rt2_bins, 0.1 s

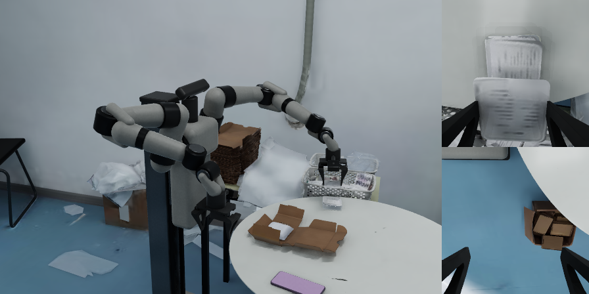R 318 -328 125, -4 3 -100, 100 1 -4, 89. L 505 271 87, 9 -10 -99, -95 -29 -5, 62. Base. Camera 947 -1457 865, -45 83 -34, 88 48 0

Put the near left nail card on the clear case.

0 128 128 128 128 128 128 3 131 118 120 124 132 128 95 128 128 128
